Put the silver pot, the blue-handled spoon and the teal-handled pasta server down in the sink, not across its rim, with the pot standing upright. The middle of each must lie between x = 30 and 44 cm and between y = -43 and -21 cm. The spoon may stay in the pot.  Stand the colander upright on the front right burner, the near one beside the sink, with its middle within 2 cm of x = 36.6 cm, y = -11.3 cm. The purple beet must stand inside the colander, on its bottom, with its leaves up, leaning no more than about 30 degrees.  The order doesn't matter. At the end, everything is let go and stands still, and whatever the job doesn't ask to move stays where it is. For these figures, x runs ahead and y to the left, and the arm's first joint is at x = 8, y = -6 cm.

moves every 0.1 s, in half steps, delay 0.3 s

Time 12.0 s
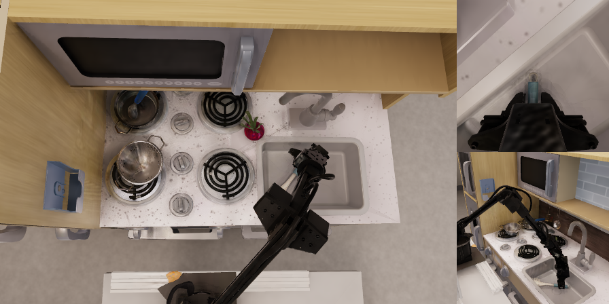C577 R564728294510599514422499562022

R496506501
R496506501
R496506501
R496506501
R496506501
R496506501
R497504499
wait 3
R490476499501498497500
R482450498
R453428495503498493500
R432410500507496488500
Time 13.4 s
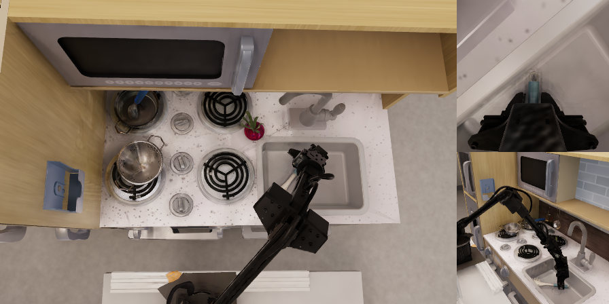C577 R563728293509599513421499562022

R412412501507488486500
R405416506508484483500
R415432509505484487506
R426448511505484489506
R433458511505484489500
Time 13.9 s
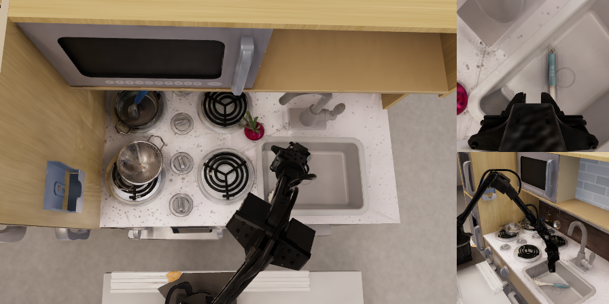C577 R546711292514598517424499565022

R456472506502486492500
R452476511503486493500
R441474513504488492500
R432472514504484492500
R450478512503484493500
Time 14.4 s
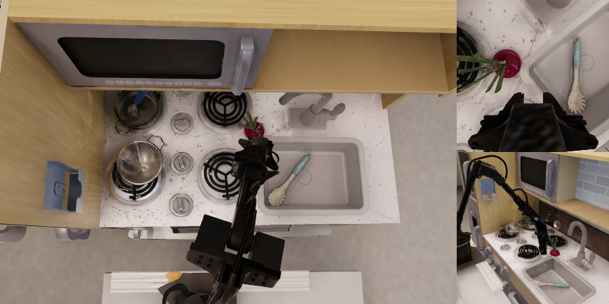C577 R531703294516596522421499562027

R450484512501486494500
R442484515503488493500
R433482519503486491500
R448486516502484492500
R451488516503486493500
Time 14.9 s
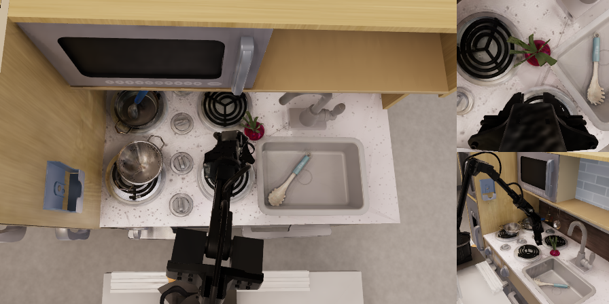C577 R516699298516595526419498558027

R443484526507490493500
R435484529509488492500
R450490519504486492500
R452490518505488489500
R445492525507490488500
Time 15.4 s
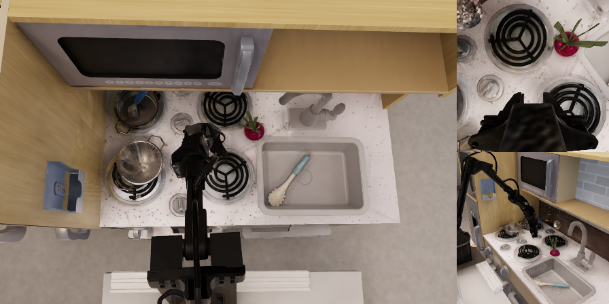C577 R501696302516594531417496555027

R435492529508488490500
R452496518504488492500
R456498517506490491500
R457496522507494488500
R458496523507492488500
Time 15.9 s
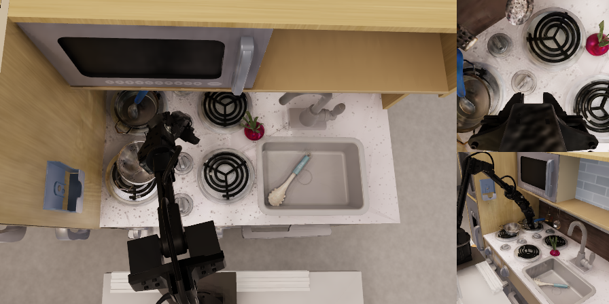C577 R487694307516592536414495551027

R462498518506490491500
R475498512504492492500
R483500511504494492500
R487502513503494491500
R489500512503494491500
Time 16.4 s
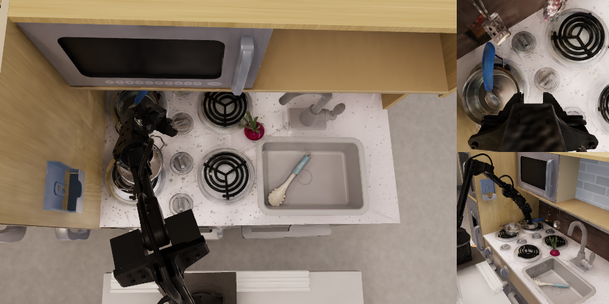C577 R478694311518590540413495550027

R491502511504496492500
R492500510504496492500
R492500510504494492500
R492500510503494491500
R496500508502496492500
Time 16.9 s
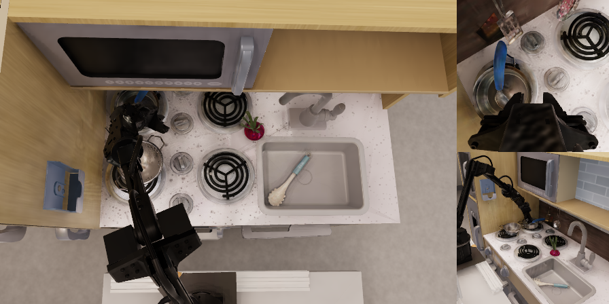C577 R474695314519589542413495550027

R502498506503496493500
R505498504503496493500
R508498504503496493500
R506496506503496493500
R507496503503496493500
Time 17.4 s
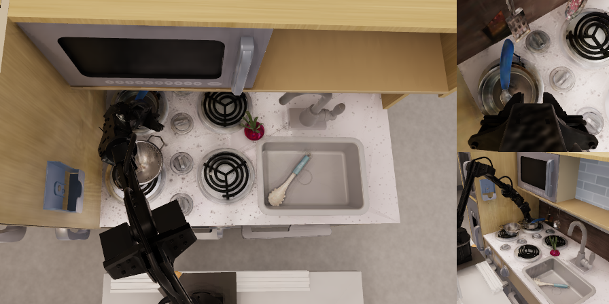C577 R472695314520589542413496549027

R507496503503496493500
R507498503503496493500
R506496506503496493500
R506494506503494493500
R505496504503496493500
R507498503503496493500
R508496504503496493500
R505496504503494493500
R512510511503494493500
R517526515503496493500
R520536515503496493500
R517540518501496494500
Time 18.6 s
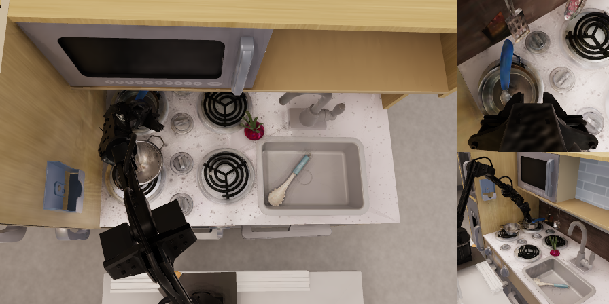C577 R472696314520588542413496549027

R517532515501496494500
R514524514503496493500
R511510509503496493472
R508502509504496495472
R507496510505496497485
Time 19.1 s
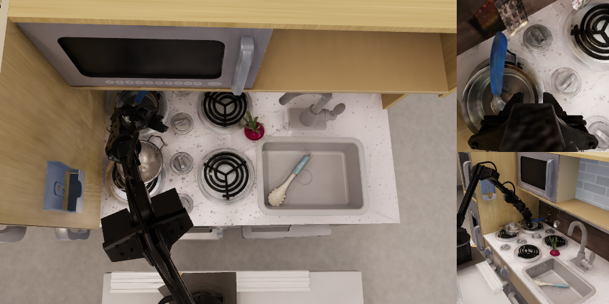C577 R474705316521589541413498549027

R507496507504496495490
R509498506502496496490
R507496507502494496490
R506488506503494493490
R503480505504496495490
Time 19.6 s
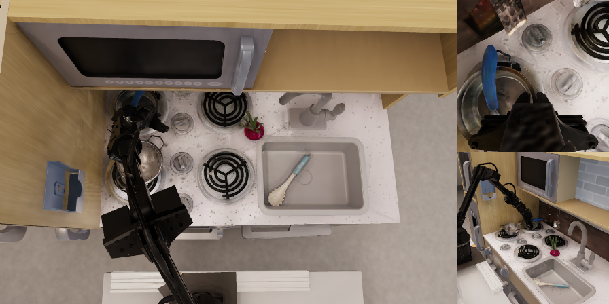C577 R474705317521588542413498549010

R494468499502496496490
R484458491502496496490
R491464497
R491476501504496499490
R497490499
R501492502
R502490503
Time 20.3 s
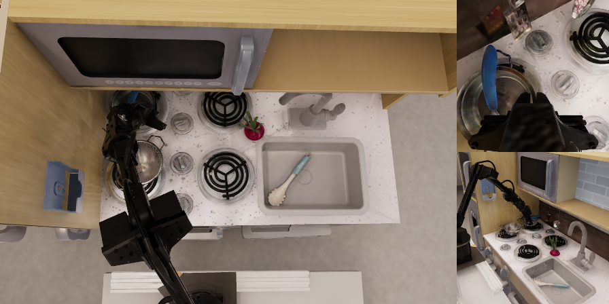C577 R472700316522587543412499547010

R502490503
R503490501
R503492501
R503492501
R502490503
R502490503
R501490502
R501490502
R502490503
R505470487502508499490
R510450472502518499490
R517438457504528499490
R521438449506534501490
R535452445503536501490
R545466448503538501490
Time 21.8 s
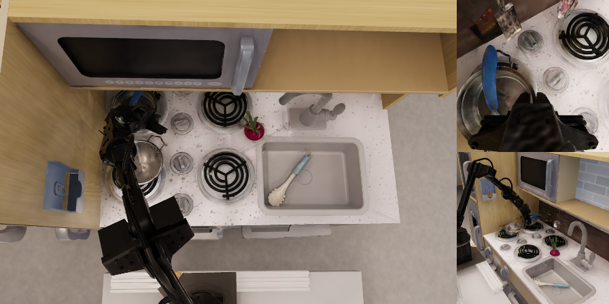C577 R475695311528587540418500557010

R532478469503524501490
R538486474503522501490
R555492463503532501490
R548490470503526501490
R553492474503526501490
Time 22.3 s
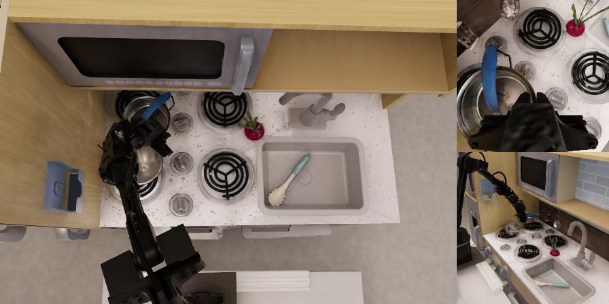C577 R481689300537587533434500575010

R562498470503532501490
R554496476502526499490
R558500475502528499490
R566502470504534499490
R559502473503528498490
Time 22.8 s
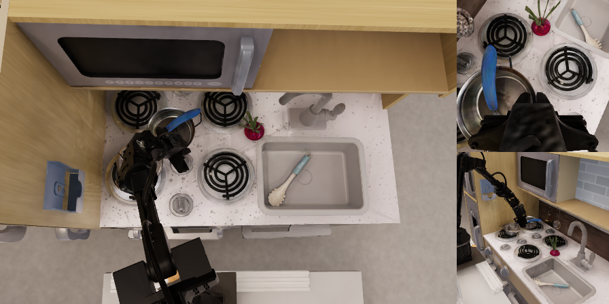C577 R494690292543588522453501588010

R561504476502526499490
R568506476503528498490
R560504479503526498490
R563506479503526498490
R568510479503528498490
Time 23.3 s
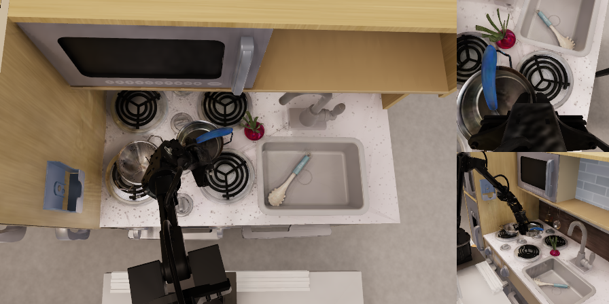C577 R507693285547588510478501597010

R563508482503524498490
R566512480502526496490
R572516478502528496490
R566514480499522496490
R570514482498522494490
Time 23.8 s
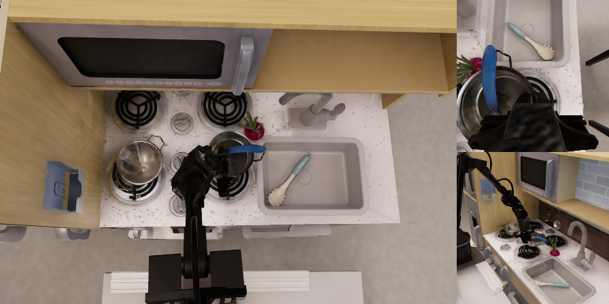C577 R519695280546589501502498600010

R575518483499526496490
R567516484499522496490
R570518489501524494490
R577520492501526494490
R566518494501520494490
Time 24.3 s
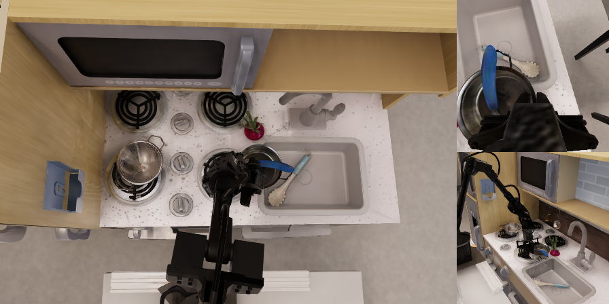C577 R533701273544589486527501596010

R568520493499522496490
R574524496499526496490
R565520497499522496490
R564522495498524497490
R568526498498530497490
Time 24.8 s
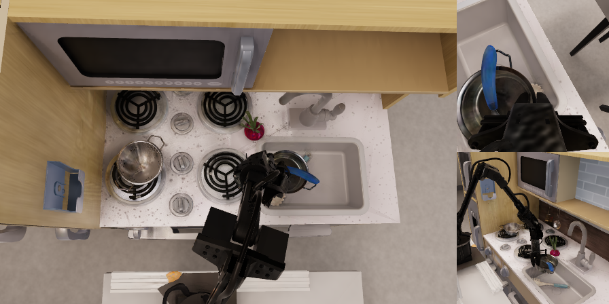C577 R547707274542588479546499589010

R559526499498526497490
R555532496497528499490
R554534502500528500490
R551532504500524500490
R532518498499516498490
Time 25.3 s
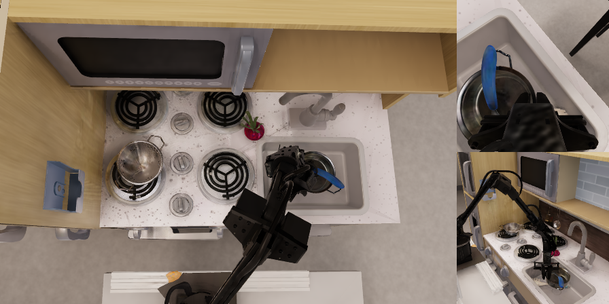C577 R561713275539587470563499578010

R521520495497512499490
R519520499500510500490
R518520502502508499490
R515518497500508500490
R515514497500508500490
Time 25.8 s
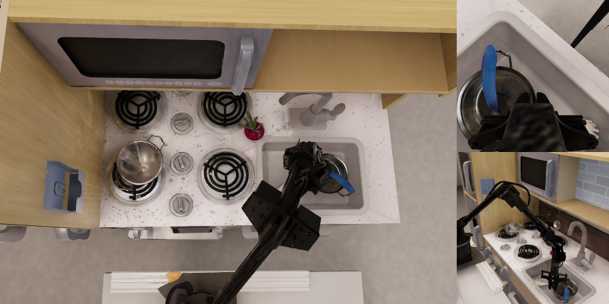C577 R569719277535587466572499570010

R512508497499508498490
R508508497499506498490
R505510497
R505512497
R505510497
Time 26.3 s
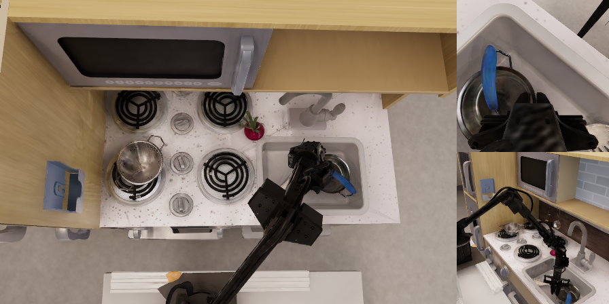C577 R571723277534587464574499567010

R503504498502504499514
R506498498502504499512
R506498498502502499509
R505498497
R502500496
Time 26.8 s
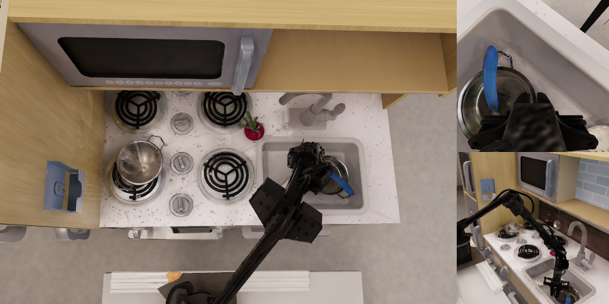C577 R571725277533587463574500567020

R503498498
R503498498
R502500496
R503498498
R503498498
R503498498
R503498498
R503498498
R502500496
R503498498
R503498498
R503498498
R502500496
R502500496
R503498498
R504498499
R496474505
R486452507501504502500
R455438518506508508500
R426428523507510514500
R420440525507506514500
R425452524509504513500
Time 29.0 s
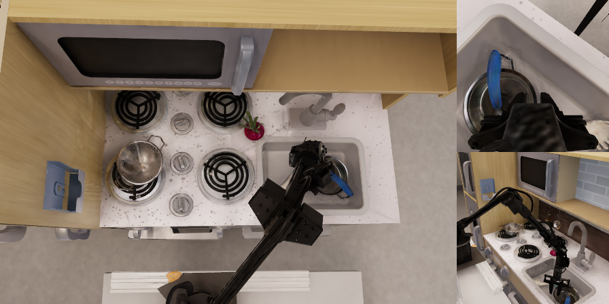C577 R568720277528589463579500562020

R429462516507506514500
R460474508503502508500
R457478507503502508506
R438476508505508511506
R426472509504508514500
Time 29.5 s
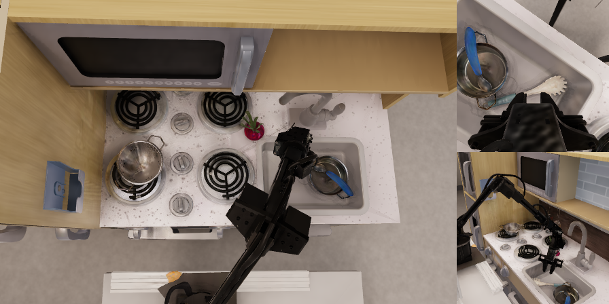C577 R551710282516593468582506557020

R452478508503502508500
R451482506504502507500
R436482505505508511500
R426480504506508513500
R451486506504504507500
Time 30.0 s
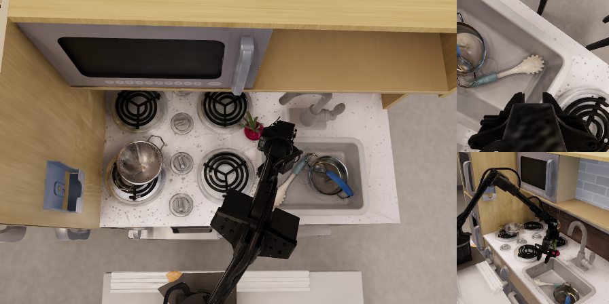C577 R538706284504596471584513553025

R452488504504504507500
R436488505505508511500
R426484504506508513500
R448488506506502506500
R451488506506502506500
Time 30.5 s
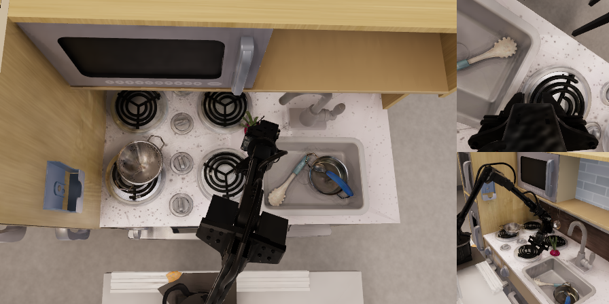C577 R523703285492596474586520547025

R436486509505506511500
R427484510506508513500
R424482513506506513500
R425478514506506513500
R426478516506506513500
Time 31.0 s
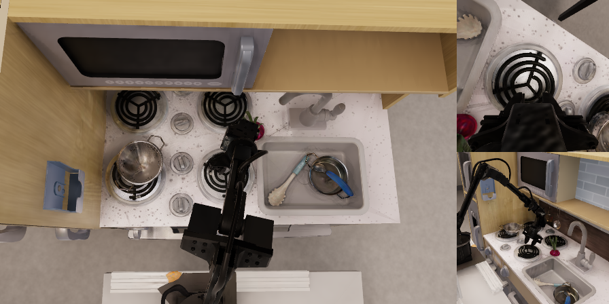C577 R507700286481596479586527543025

R432478517503506512500
R443478516502504511500
R454480514502502511500
R462480511501502509500
R472484509501502504500
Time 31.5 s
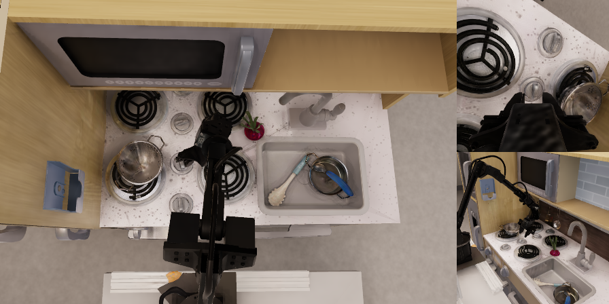C577 R491697290469594483586535537025

R476488507501502504500
R477492506
R482492505501502504500
R482494505
R482496505501502504500
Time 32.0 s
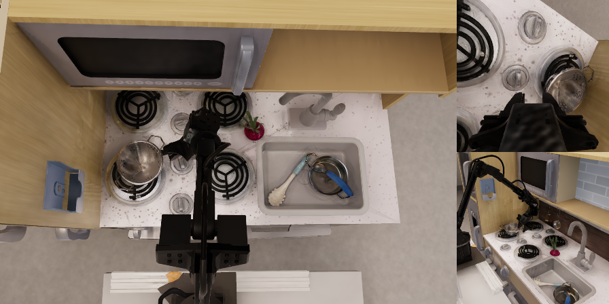C577 R484694292464592485585539536025

R482496502
R485496503
R489496502
R494496502
R496496501
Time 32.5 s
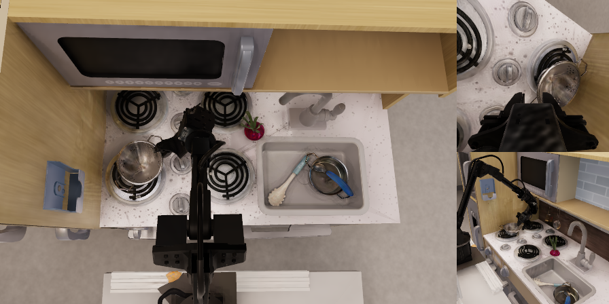C577 R481693293461591486584541535025

R497496499
hold
R497498499
R497498499
R497498499
R497498499
R497498499
R491512497
R485528496
R480538492
R479544490
R486530490
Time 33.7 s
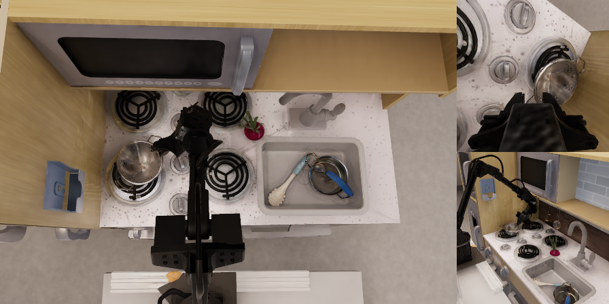C577 R479694294461591487584541535025

R490522492
R491522494
R494516494498500501474
R497508495498498501474
R499504496500498500487
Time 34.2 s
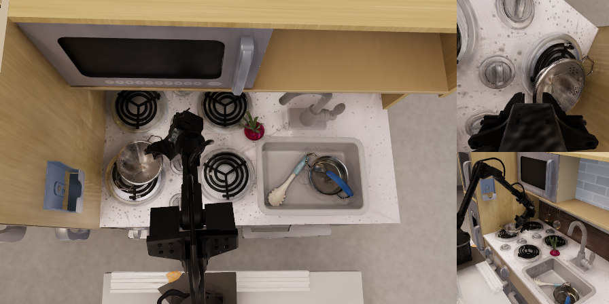C577 R476701293461591488584541535025

R501502497500500500494
R501502497500500500494
R501504497500498500494
R501494497
R501486497
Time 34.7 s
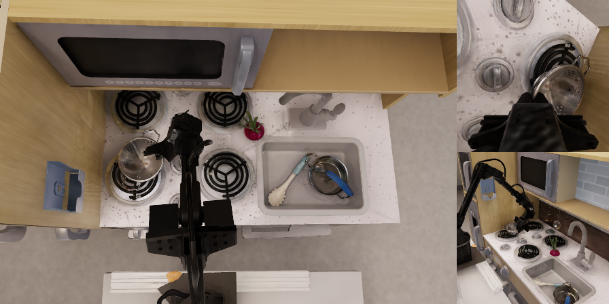C577 R475702293460591487584542534007

R501474497
R501464497
R502470499
R503486501
R503494498
R505496497
R502496496
R502496496
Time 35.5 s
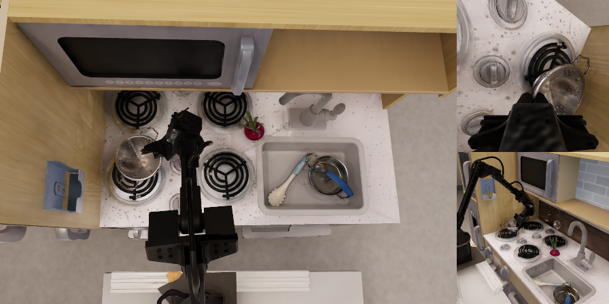C577 R475698293459590487584543534007

R505496497
R505496497
R503496498
R503496498
R502496496
R504498495
R505496497
R531492496501496497494
R559490494499492498494
R578492494501490497494
R592500494501492494494
R594504490500490493494
R568502490498492494494
R569504488498494494494
R578506484498488494494
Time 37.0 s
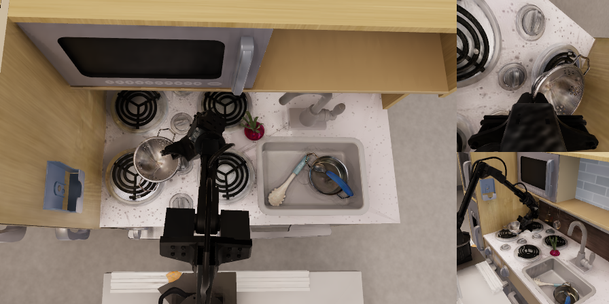C577 R488696292457589485581545538007

R587504482498488494494
R572504488498492494494
R570504489497492495494
R575504490497488495494
R574504491497488495494
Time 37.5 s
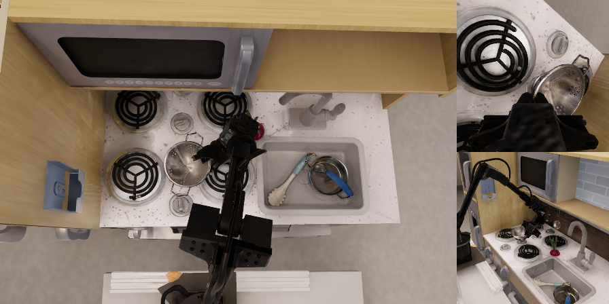C577 R503696290458590485579544542006

R561504490497492495494
R549508491496492493494
R543510493496490493494
R539510493497490495494
R538510492497492495494
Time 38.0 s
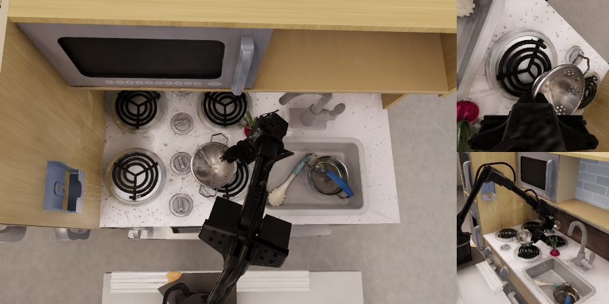C577 R515697291459590483577544547006

R533508492496492493494
R528506491496492493494
R519510489497492495494
R515514490497494495494
R515516490496494493494
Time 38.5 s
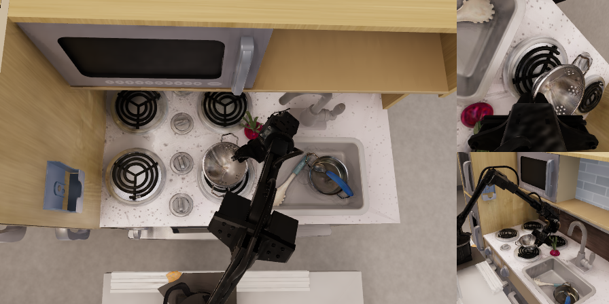C577 R520698291460590482576543549006

R515516490496494493494
R514510493497494495514
R516506494498494494514
R514504493498494494510
R516502492497494492500
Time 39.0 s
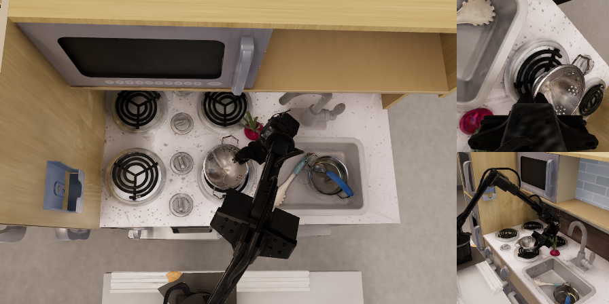C577 R520701291459589480575545549008

R514504493497494492500
R513504491498494494500
R513504491498494494500
R514502493498494494500
R514502493498494494500
R514504493497496492500
R514504493497494492500
R514504493498494494500
R513504491498496494500
R514502493497496492500
R516502492497494492500
R514504493498494494500
R514504493498494494500
R514504493497494492500
R513504491497494492500
R513504491498496494500
R524478496497494492500
R532456500496492491500
R531452482497484478500
R528454462499476467500
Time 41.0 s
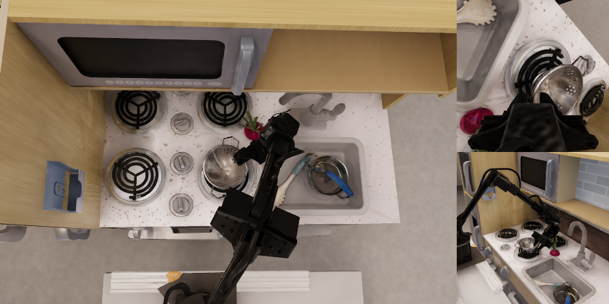C577 R520700291459589480574545549018

R515464454500474464500
R508478454499472462500
R498484458499470462500
R497484466502470463500
R497486473502470463500
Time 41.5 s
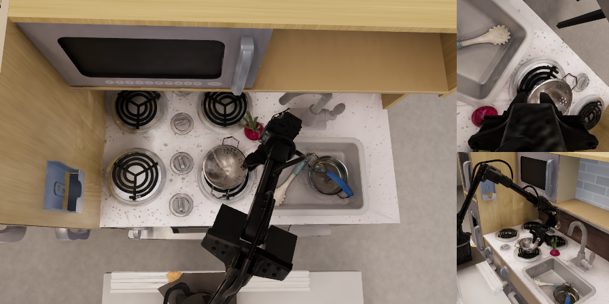C577 R525692283482595474574530560018

R497488481503468464500
R496490491503468464500
R496490501503468464500
R493492514505466465509
R491492523507466467509
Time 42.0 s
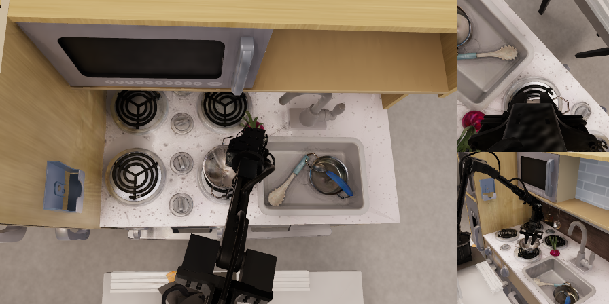C577 R523691277514596475566510574018

R490494536507466467510
R490494546508466466506
R487498557509466467509
R486500562508466468507
R487502574507466467509
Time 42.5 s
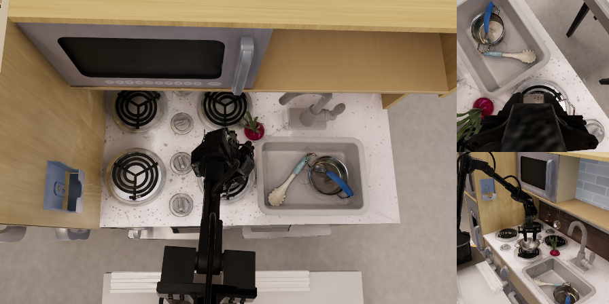C577 R521689282543589487549490587031

R486504579507466467507
R490504550503478479500
R494504548500480478513
R497502564500476468513
R496504555501480473507
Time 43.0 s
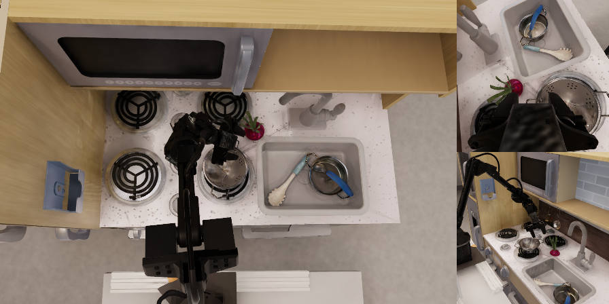C577 R518691297562579504525476594042

R496514551494482473500
R501516559489482466500
R502514547492486474500
R507524524484494477500
R514526517475498473500
